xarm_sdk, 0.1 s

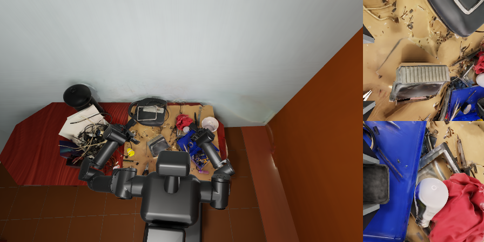R 490 -120 66, 23 34 -91, 83 -56 1, 55. L 367 330 222, 9 -45 -89, -70 -66 26, 76. Camera -94 -47 1461, 46 3 -89, 8 -100 1
right.set_servo_cartesian([490.5, -120.0, 65.8, 179.6, -24.2, 56.4])
right.set_gripper_position(441)
left.set_servo_cartesian([366.5, 330.1, 222.1, 163.7, -22.1, -40.6])
left.set_gripper_position(610)

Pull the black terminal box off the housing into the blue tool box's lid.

right.set_servo_cartesian([490.8, -122.9, 57.7, 179.9, -24.2, 56.2])
right.set_gripper_position(116)
left.set_servo_cartesian([366.4, 330.1, 222.1, 163.7, -22.0, -40.6])
left.set_gripper_position(612)
